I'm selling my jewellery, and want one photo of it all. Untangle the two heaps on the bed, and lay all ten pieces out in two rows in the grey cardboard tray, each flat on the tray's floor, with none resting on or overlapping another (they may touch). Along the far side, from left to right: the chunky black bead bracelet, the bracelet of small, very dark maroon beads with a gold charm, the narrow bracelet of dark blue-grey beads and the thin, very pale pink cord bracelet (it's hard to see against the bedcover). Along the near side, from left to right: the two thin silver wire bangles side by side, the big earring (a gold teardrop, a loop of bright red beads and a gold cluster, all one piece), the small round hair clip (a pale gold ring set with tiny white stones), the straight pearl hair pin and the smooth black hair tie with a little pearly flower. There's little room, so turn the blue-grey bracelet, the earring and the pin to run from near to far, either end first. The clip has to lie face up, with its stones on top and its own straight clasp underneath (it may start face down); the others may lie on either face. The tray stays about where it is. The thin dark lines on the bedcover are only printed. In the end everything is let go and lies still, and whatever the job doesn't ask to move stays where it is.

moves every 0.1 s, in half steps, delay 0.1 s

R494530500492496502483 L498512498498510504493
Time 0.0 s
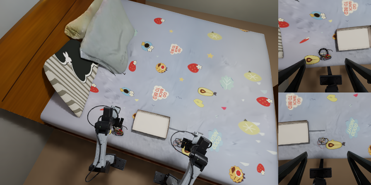C565 R589765285517588544594499467098 L457766327514589543594501467098

R490560500484492503483 L496526498496520506493
R488574497480488503492 L494532498496526508500
R488574499480486503482 L496532498496530508491
R488576499478484501483 L496532498496534508491
R488576499478484501492 L498530498496534508500
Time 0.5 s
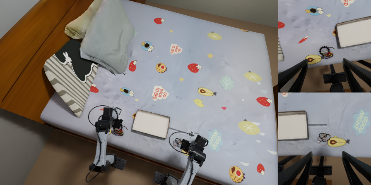C565 R586778284510593534596501471069 L456772327514592538590504456086

R490580500476482501482 L498532500496536508492
R490582500476482501482 L498534500496536506492
R490578500478482499492 L498534500496536506500
R490580500478484501483 L500534498496536506492
R490580500476484501483 L500534498498536506492
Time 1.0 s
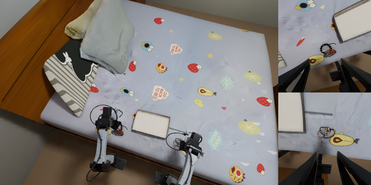C565 R583796284503598520598501480043 L454779326515594530579507439074

R490580498476484501491 L498534500498534506500
R488582497476482501482 L498534500496534506492
R490580498476482501483 L498534500496536506492
R490578498476482501492 L498534498496534506500
R494550498484486499500 L496540498494538508492
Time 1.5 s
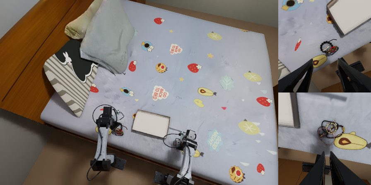C565 R580813283498600503599502489014 L453786325514596523565508424061

R498522498494490498500 L494544498494542510492
R502504502500494496500 L490550498491546512489
R502502502500496496500 L488552497491548514492
L486554497493548514488
L484554497493548516492
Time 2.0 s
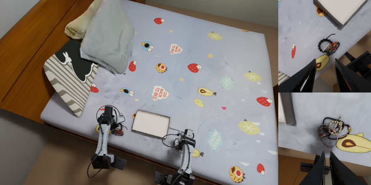C565 R580818283497600498600502492014 L452796324513598513542506410045

L482554495491548516489
L482552495491550516492
L484550495491548516488
L486542495493542514492
L488536497495536512500
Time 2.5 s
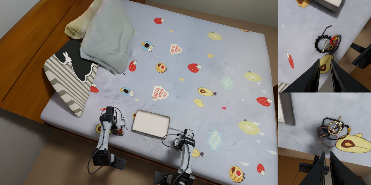C565 R580818283499600498600501493014 L449807324507600504515503401026

L490522498496524508500
L492520498496520506492
L494518500496518506492
L496520498496518506500
L496520498496518506500
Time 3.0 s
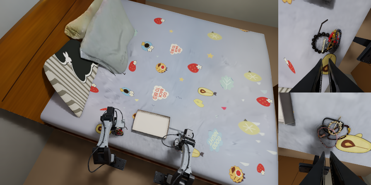C565 R580818283499600498600501493014 L448812323503600501500501400017

L496520498498520506500
L498520498498518506500
L498514498498514504500
L500508500498510504500
L502506500498506502500
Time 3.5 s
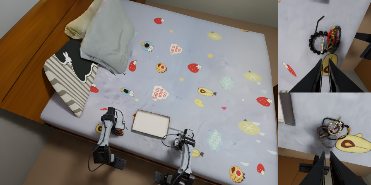C565 R580818283499600498600501493014 L447815323500600499492499400017

L502504500
L502504500
hold
hold
hold
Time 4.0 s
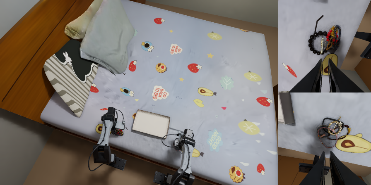C565 R580818283499600498600501493014 L447815323499600499490499400017

hold
hold
R518512497502506500500
R536524494506512498500
R549532488506518498500
R549532482504520500500
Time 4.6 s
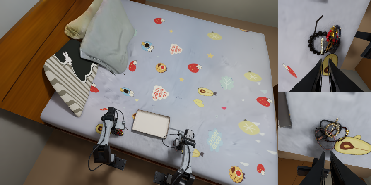C565 R583820283500600501600500490014 L447815323499600499490499401017

R539524486502516500500
R523516489500508502500
R510510492
R506508494
R506506494
